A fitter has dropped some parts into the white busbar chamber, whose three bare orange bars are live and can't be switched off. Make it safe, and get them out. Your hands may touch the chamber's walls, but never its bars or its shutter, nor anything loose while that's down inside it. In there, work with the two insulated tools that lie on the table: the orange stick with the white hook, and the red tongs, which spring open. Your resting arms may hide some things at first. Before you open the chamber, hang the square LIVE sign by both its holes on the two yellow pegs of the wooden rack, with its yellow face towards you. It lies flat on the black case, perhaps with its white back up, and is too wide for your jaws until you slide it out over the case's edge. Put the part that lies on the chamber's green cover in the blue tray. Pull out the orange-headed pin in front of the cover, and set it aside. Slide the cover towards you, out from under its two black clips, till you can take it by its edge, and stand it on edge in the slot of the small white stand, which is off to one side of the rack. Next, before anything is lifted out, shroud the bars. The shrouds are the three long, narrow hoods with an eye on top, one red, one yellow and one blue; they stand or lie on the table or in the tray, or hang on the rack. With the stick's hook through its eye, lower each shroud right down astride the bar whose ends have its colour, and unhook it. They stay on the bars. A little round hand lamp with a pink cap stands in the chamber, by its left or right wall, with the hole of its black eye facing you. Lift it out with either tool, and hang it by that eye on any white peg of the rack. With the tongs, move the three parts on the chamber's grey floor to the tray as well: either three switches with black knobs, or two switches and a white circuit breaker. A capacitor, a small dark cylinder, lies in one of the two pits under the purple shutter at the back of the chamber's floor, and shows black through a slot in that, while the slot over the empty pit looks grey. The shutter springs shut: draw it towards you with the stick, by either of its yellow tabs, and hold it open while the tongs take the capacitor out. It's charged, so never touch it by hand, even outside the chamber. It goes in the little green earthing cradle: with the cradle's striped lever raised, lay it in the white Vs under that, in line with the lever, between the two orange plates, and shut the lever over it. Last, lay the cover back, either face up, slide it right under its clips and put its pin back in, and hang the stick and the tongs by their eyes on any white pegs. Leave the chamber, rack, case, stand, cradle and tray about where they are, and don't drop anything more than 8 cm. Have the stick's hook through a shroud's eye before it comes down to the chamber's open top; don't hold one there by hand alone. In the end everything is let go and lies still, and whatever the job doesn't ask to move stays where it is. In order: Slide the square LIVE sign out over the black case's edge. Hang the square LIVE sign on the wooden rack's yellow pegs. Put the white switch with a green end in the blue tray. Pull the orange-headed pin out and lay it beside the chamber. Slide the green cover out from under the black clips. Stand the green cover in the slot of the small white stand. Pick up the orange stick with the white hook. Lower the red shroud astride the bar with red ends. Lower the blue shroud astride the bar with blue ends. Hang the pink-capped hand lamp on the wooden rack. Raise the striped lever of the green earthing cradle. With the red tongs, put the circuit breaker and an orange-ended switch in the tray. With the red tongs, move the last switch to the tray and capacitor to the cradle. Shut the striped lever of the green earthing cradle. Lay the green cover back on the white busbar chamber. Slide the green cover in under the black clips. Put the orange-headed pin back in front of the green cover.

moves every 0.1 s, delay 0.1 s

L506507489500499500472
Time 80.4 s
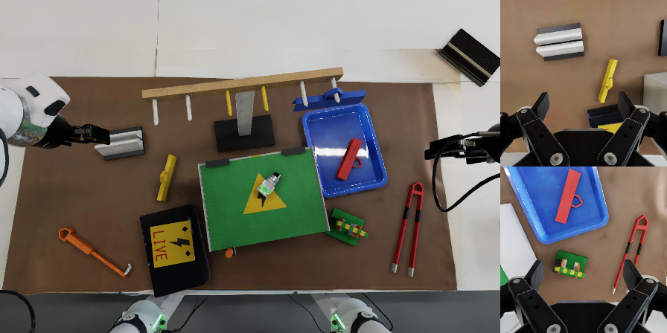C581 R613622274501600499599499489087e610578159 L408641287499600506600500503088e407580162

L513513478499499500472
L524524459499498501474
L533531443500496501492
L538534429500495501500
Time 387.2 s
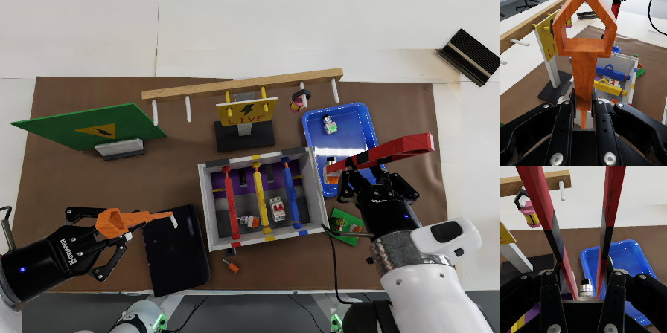C581 R564613272501560580600503496045e599581110 L456609243574552544552499414020e339613126

R565537514
R546560510498499501490
R531577508498499501490
R517586508497498501490
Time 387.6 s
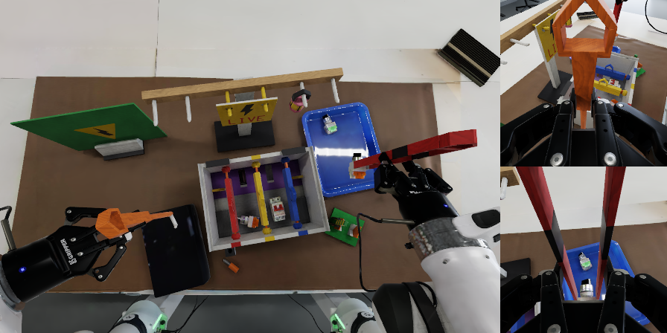C581 R585626275503559581600504493045e601580112 L456609243574552544552499414020e339613126

R511589510
R507582510
R503575511
R501561510
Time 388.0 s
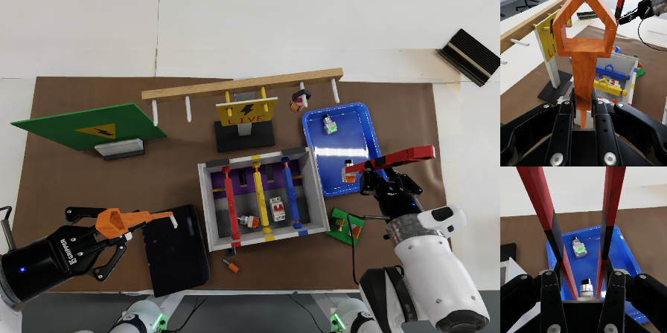C581 R588648275502560580600504494045e597579118 L456609243574552544552499414020e339613126

R499549510
R499536509
R498527508
R497519508
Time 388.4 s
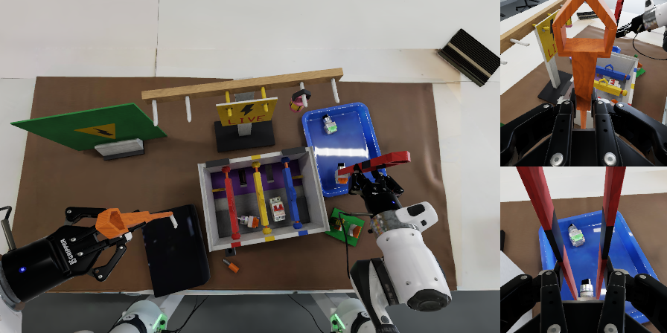C581 R589663276503561579600503494045e590578128 L456609243574552544552499414020e339613126

R497514508
R497508508
R497504508
R497501508
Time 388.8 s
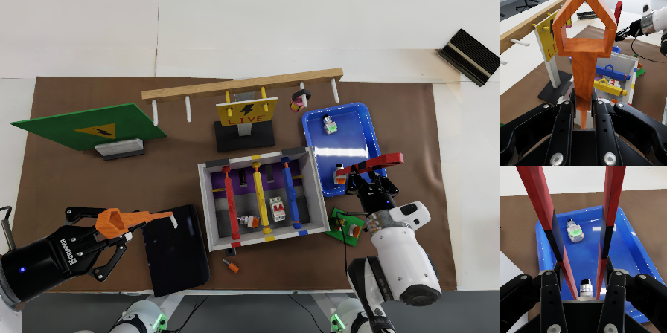C581 R589667276503561579600502494045e588579131 L456609243574552544552499414020e339613126

R496501508
R496501508
R496501507
R497500507
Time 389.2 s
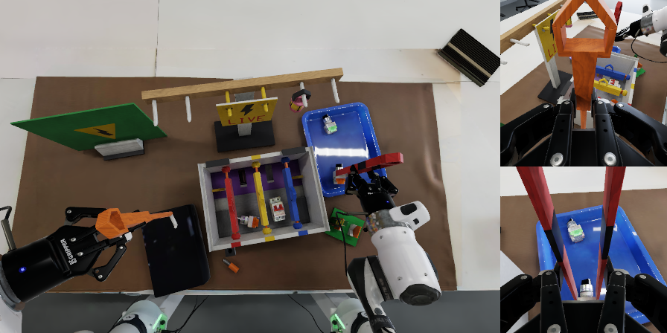C581 R589667276503561579600503495045e588579132 L456609243574552544552499414020e339613126

R498498506
R499498505
R500498502
hold
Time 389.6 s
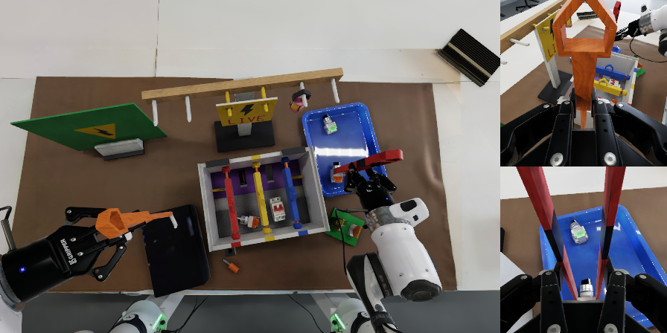C581 R588667278501561579600506495045e589578134 L456609243574552544552499414020e339613126

hold
R502500498
R501500498
R501500498
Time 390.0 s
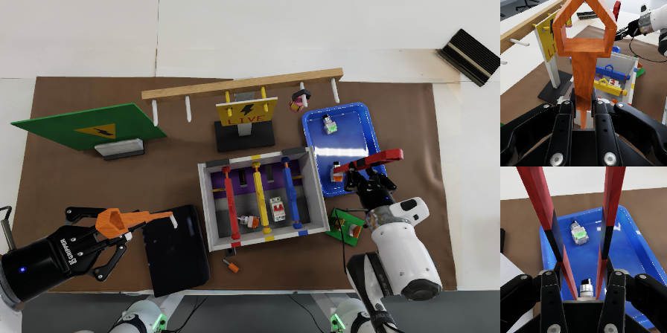C581 R588667278501561579600505495045e590578135 L456609243574552544552499414020e339613126

R501500498
R501500498
R501500498
R501500498
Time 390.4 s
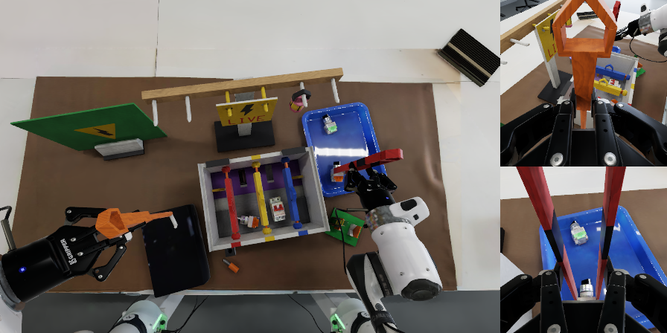C581 R588668278501561579600505495045e589578135 L456609243574552544552499414020e339613126

R501500498
R501500498
R501500498
R501500498
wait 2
R501501498
R500503499
R500505499
R500506500
R501506500
R501506501
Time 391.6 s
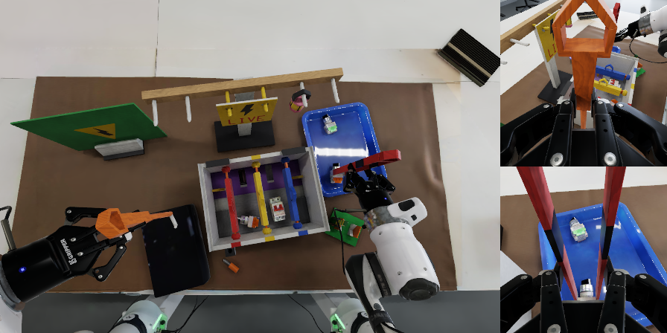C581 R588669277501562578600505495045e589578135 L456609243574552544552499414020e339613126

R501505502
R500505502
R500505502
R500506502
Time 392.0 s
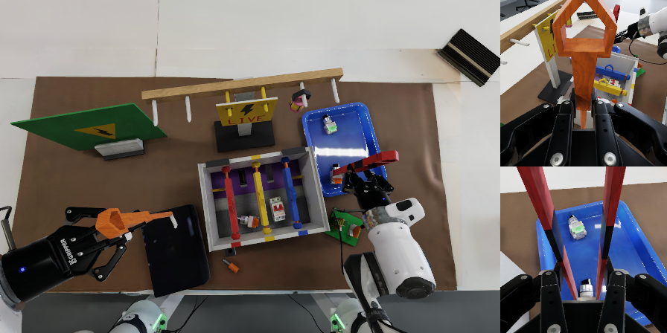C581 R588671277502562578600504494045e587579136 L456609243574552544552499414020e339613126

R500505502
R500500500500500500490
hold
hold
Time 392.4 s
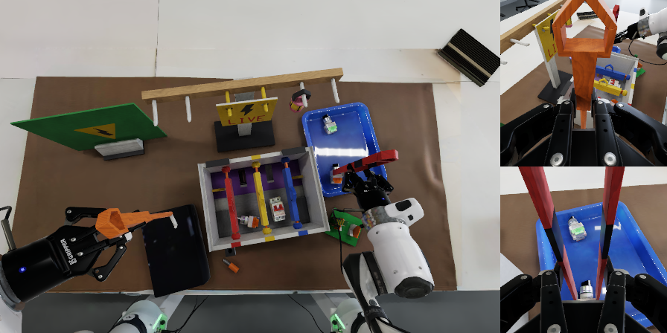C581 R588671278502561579600504494045e587579137 L456609243574552544552499414020e339613126

hold
hold
R499500500500500500514
hold
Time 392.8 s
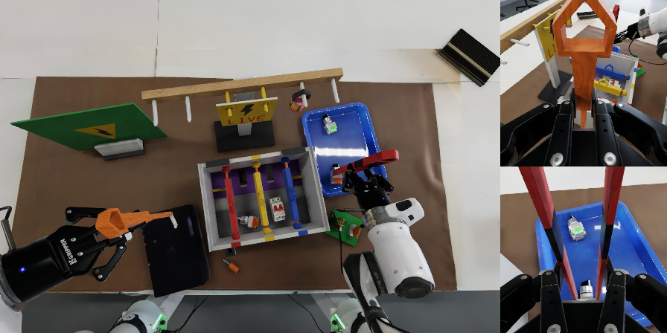C581 R588671277502562579600504494045e587579136 L456609243574552544552499414020e339613126

hold
hold
R499500500500500500490
R499500500500500500490
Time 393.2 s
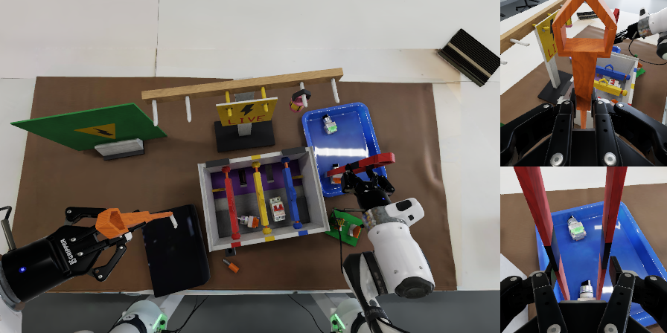C581 R588671277502562579600504494059e587579136 L456609243574552544552499414020e339613126

R499500500500500500490
hold
hold
hold
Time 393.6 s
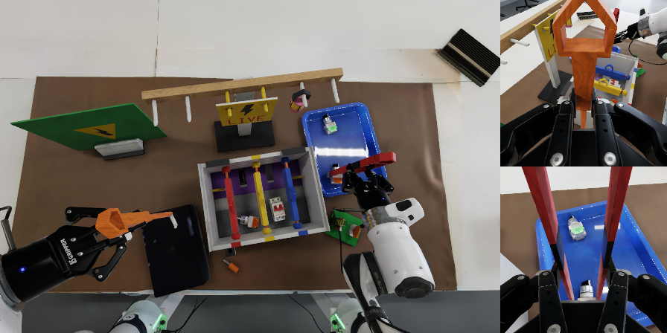C581 R588671277502562579600504494049e587579136 L456609243574552544552499414020e339613126

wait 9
R501489501
R501479501
R499464500
R497452499
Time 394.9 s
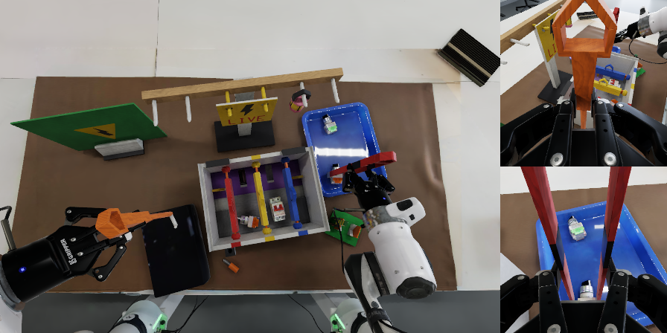C581 R588669278502562578600504494049e588578134 L456609243574552544552499414020e339613126

R489437494501499500500
R483426489501498500500
R478418485501497499500
R478415482500496499500
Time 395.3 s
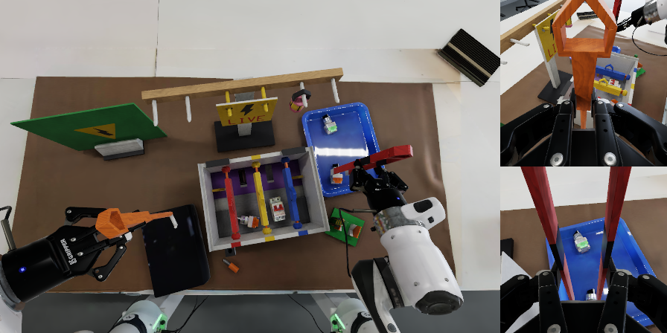C581 R584647277502561579600505494049e596579121 L456609243574552544552499414020e339613126

R476418481500495499500
R474423481499494499500
R463436477498492500500
R452447474497491500500
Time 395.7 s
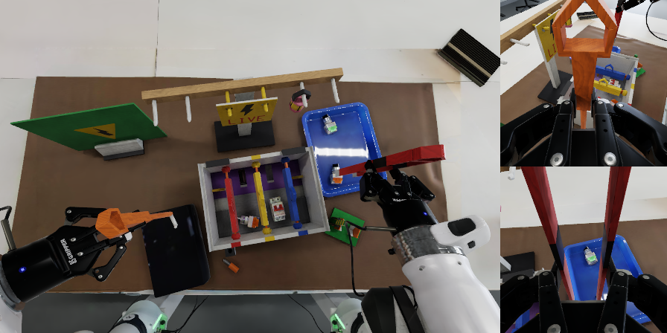C581 R576620270501558581600504496049e602582106 L456609243574552544552499414020e339613126

R439468469497489500500
R431485466497488499500
R425504463497488499500
R424516462497489500500
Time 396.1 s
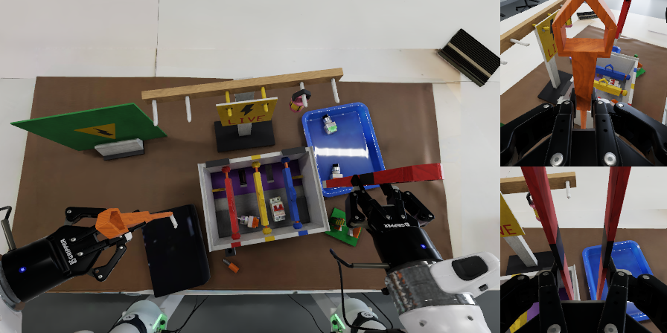C581 R556609259495558582600502505049e604585100 L456609243574552544552499414020e339613126

R426523462497490501500
R429526463497490501500
R447535471497492501500
R464543480496494502500
